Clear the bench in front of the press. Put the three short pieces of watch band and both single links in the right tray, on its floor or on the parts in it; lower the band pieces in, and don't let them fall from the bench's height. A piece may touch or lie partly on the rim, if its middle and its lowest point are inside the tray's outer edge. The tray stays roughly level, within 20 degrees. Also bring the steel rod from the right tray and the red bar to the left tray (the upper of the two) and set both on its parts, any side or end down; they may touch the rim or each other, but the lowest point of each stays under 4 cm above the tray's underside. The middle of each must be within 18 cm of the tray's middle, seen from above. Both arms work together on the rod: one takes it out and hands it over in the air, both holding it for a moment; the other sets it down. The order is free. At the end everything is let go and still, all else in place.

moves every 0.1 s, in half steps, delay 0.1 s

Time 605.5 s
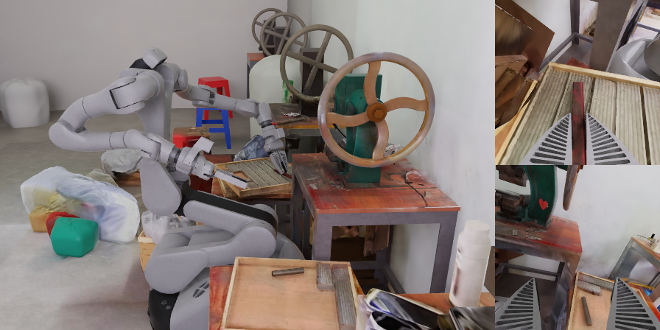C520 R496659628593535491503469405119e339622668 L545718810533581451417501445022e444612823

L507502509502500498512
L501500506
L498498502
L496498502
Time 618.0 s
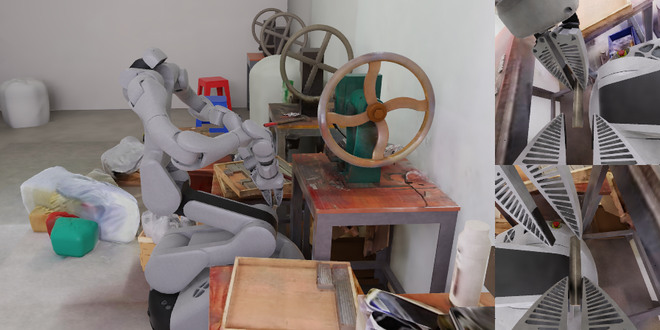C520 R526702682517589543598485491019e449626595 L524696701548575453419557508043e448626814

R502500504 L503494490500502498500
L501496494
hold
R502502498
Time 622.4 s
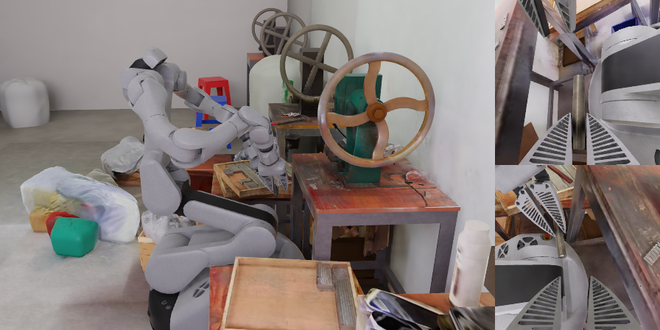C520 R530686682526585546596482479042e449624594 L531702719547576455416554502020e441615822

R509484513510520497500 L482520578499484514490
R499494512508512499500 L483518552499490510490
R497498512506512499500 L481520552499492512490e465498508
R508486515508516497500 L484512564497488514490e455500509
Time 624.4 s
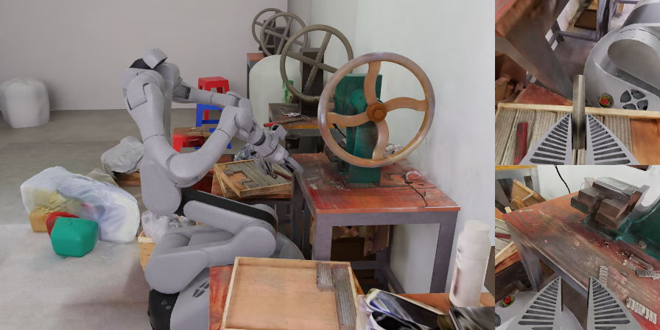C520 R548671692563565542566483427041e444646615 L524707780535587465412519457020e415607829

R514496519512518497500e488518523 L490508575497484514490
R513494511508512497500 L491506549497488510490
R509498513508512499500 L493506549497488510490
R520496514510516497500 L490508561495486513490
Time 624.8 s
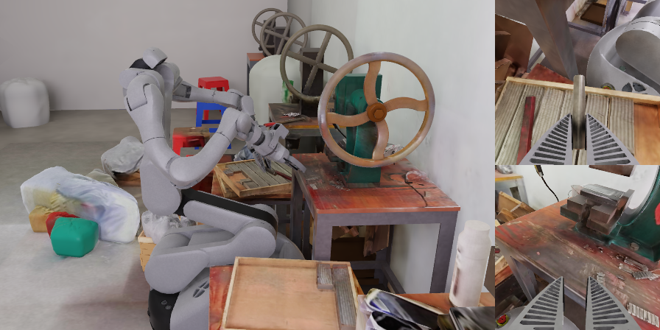C520 R551670694570561538557486419036e443649619 L522708792531589467415511449020e415606829

R520496520514518495500e489510511 L494506575497482512490
R513496513508512497500e497496486 L495502547497488508490e512480503
R519494504508514497494 L497526532499492506490e518488502
R533486507509520493494 L494556535501494506490
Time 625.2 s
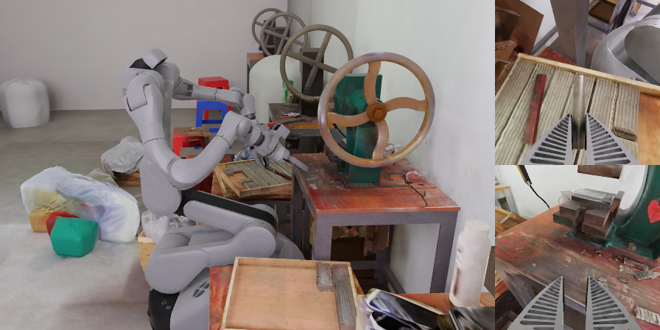C520 R555669697575557534548490413035e441651623 L521710803528590467420504440020e417604829

R528494517512520495500 L496556535499494506490
R531494523514524495500 L504532520498496502515
R537492524515528492500 L507518505500498500515
R520496522512516497500 L504508498500500500514
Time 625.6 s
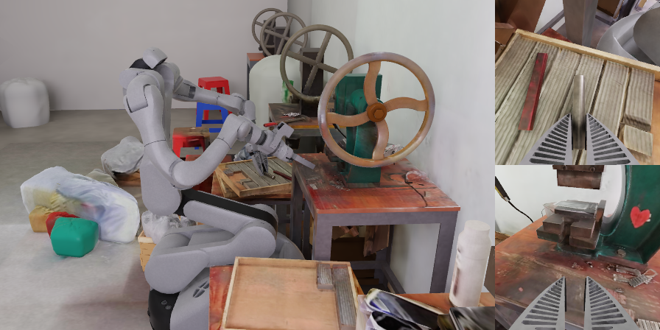C520 R562667699583550525532494405030e440654631 L520719808527591468422501438025e420605829

R503500510506504499500
Re488508519 L498500498
Re486508524 L496498498
R493506507 L498488498
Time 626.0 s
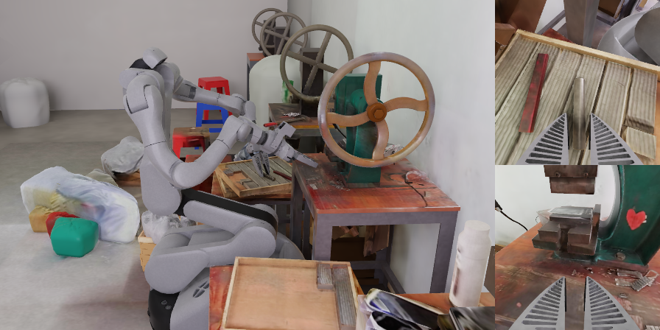C520 R564666701585548523528498404030e438656636 L520719808527591468422502438033e420605829

R494502503 L498478498
L496456498
L492438499
Re492504521 L490464497
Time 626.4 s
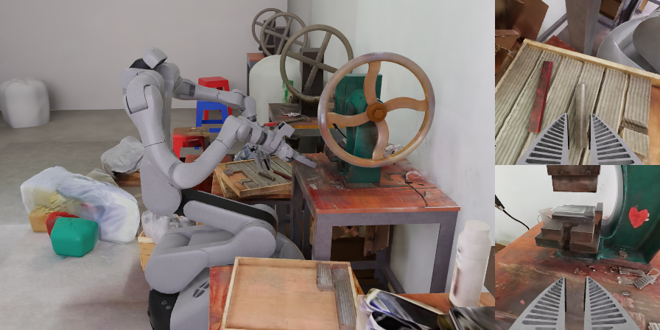C520 R563667702584548524528498404030e437656638 L522711808528591468422502438033e419603829

Re492504523 L479470506498500504521
R496504504 L478450518498500502521
L474452521500500502512
L475476515
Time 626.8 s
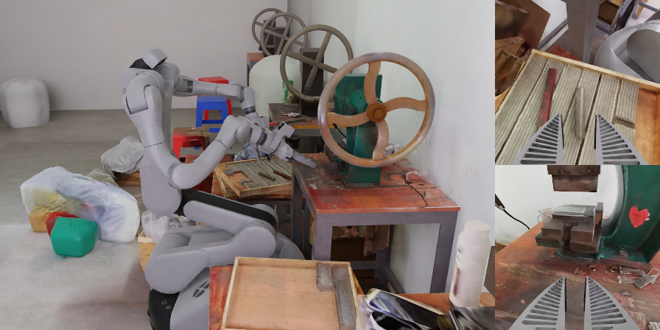C520 R563667702584548524528498404030e436657640 L520701810528590467422502438052e415599830

L479482512500500504519e488472503
L482478516500500502519e490468503
L479484514502500502511
Re497502514 L481490510
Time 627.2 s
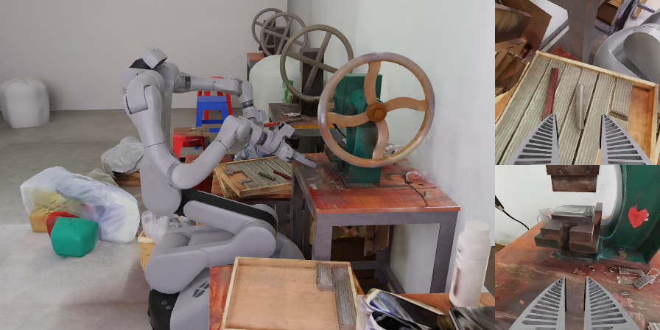C520 R564667701584548523528498404030e436657640 L517695813528590468422502438070e412595831

Re495502515 L485490508
R496500504 L489492509e498478502
L491494509e502474502
L486500505
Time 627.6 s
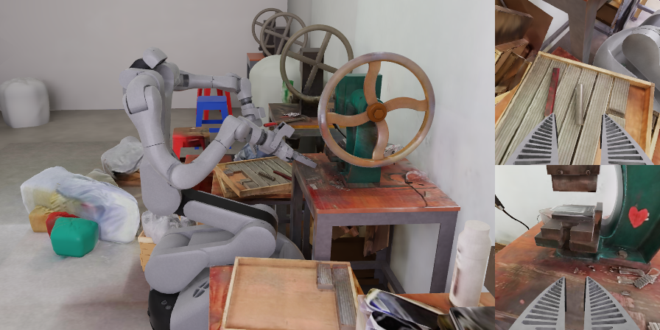C520 R563667701584548523528498404030e436657642 L516691814528590468422502438071e410593831

L490496505
L492494505
L492494505
L494498505e502486500
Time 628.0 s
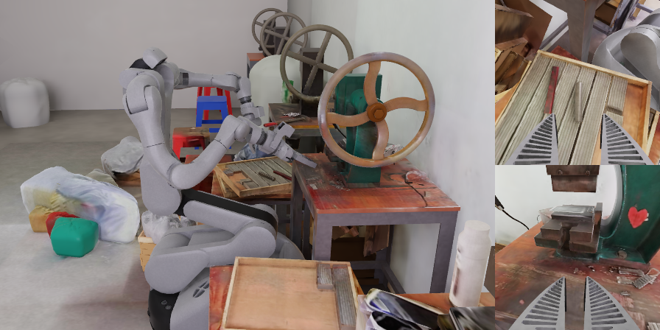C520 R564667701584548523528498404030e436657642 L515690815527591468422501438071e410591831

L494500503e504486500
L492506501
L496504500
hold
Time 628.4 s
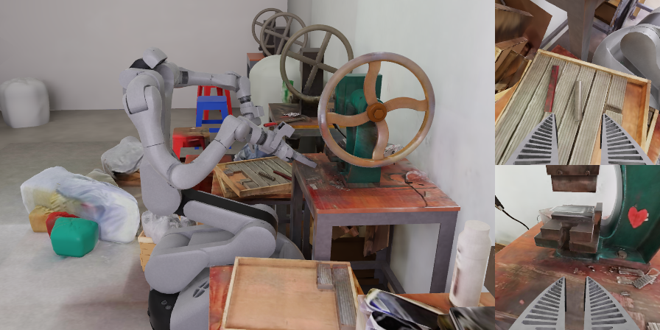C520 R564667701584548523528498404030e436657642 L514690816527591468422502438071e410589831

hold
R525506507500500500495
R548512515500502500495
R562508518500502500494
R564506517500500498494
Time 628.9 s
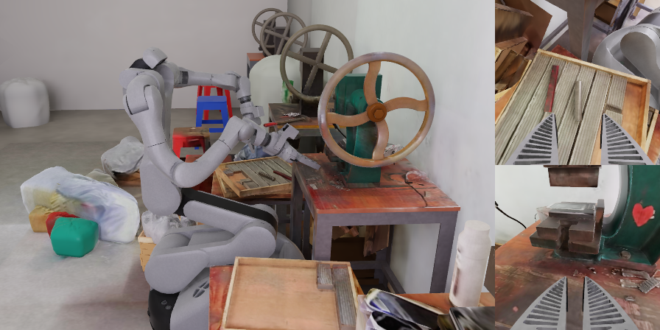C520 R569670703584549523527498404024e439656643 L514690816527591468422501438071e410589831

R556512514500500498495
R547520511
R531516507
R516508502
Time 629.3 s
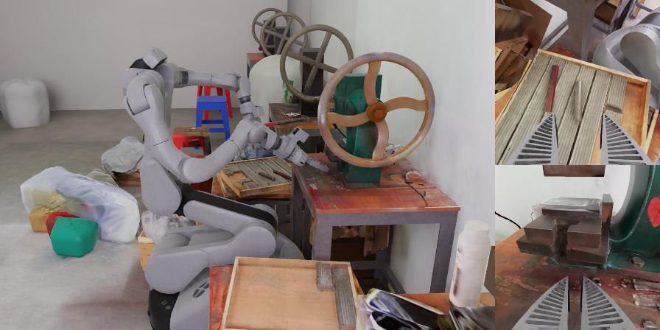C520 R578674706584549523527498404019e444653645 L514690816527591468422501438071e410589831

R506502503
R504502502
R502502500500500500495
R502502500500500500495
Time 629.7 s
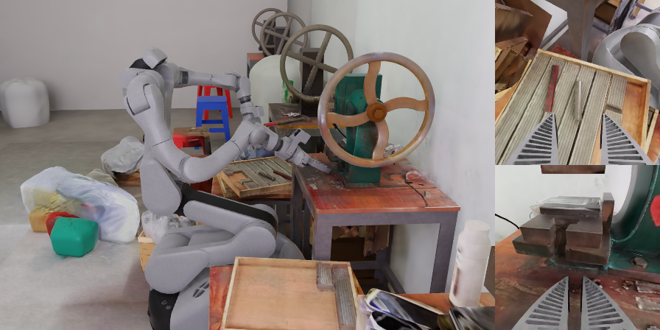C520 R580675706584549523527498404018e445653645 L514690816527591468422501438071e410589831

R502502502500500500494
R502502502500500500495
R500502502500500500495
R498502502500498500495
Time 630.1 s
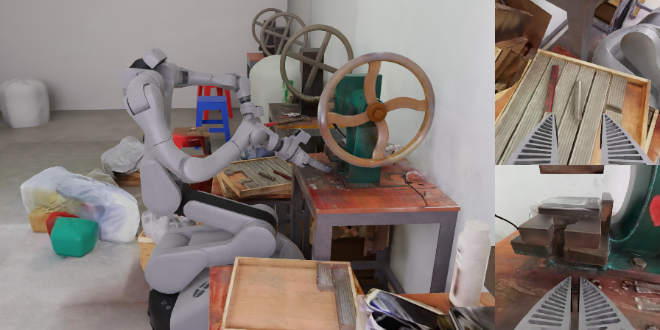C520 R580675706584549522527498404009e445653645 L514690816527591468422501438071e410589831

R498500502500498500495
R500500500500500500495
R500502502
R500502500
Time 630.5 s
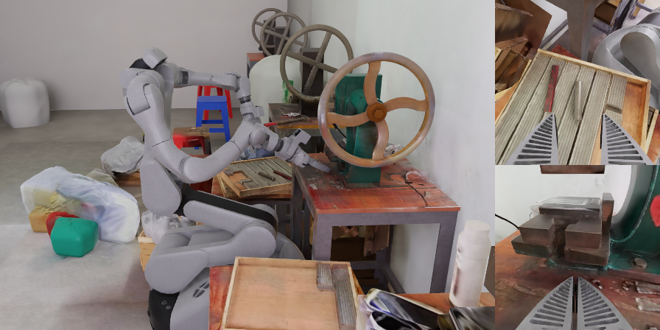C520 R580675706584548523527498404004e445653644 L514690816527591468422501438071e410589831

R500488500500500500507
R500474500
R492458497
R485446493
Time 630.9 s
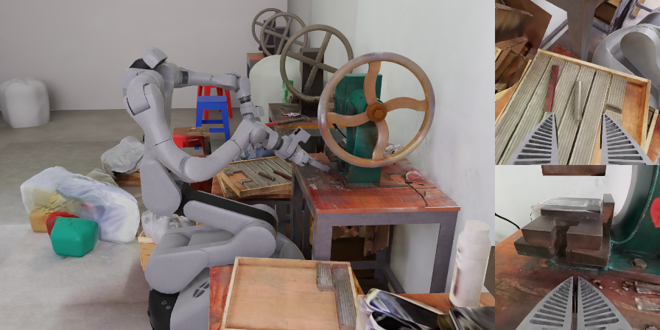C520 R579673706584549523527498404004e445653645 L514690816527591468422501438071e410589831

R490464497
R496488500
hold
hold
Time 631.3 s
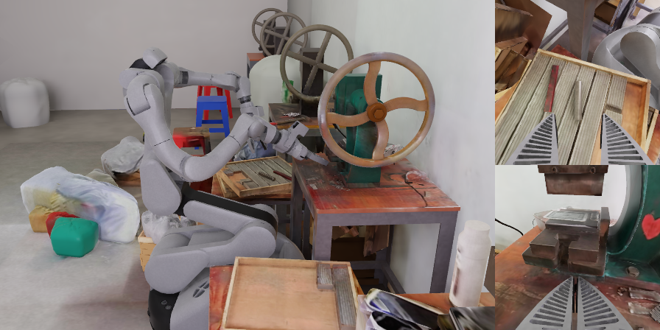C520 R578667705584549523527498404004e445653645 L514690816527591468422501438071e410589831

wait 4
R480500478
R459502456500504500500
R446510445498506502500
R462512466
R462512468500502500500
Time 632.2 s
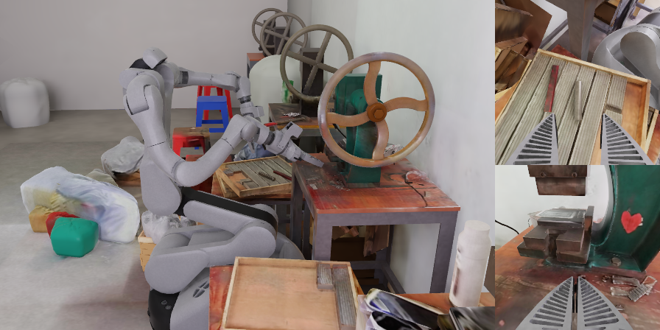C520 R571666698585548521524498403004e439656642 L514690816527591468422501438071e410589831

R455508454500504500500
R446510447
R462510468
R464512465498504502500
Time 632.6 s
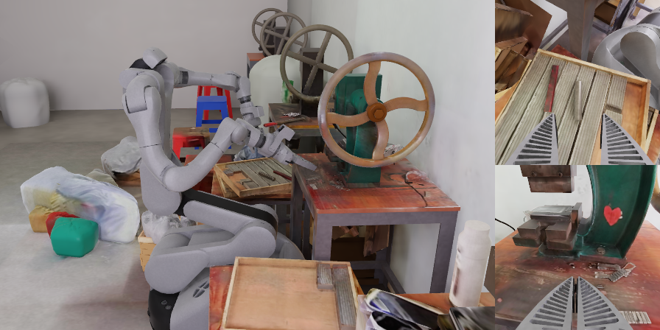C520 R563667689586548519522499403004e431659637 L514690816527591468422501438071e410589831

R457510452
R448514447500504500500
R464514465
R470518465500502502500
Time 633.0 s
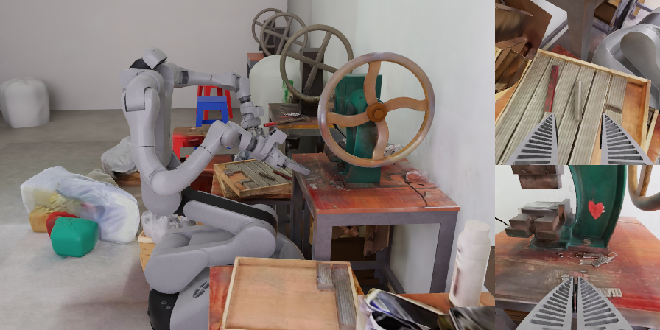C520 R555668680586548516519498402004e422660632 L514690816527591468422501438071e410589831

R467518449500504500500
R460522442498506500500
R472518463e460500482
R480520462
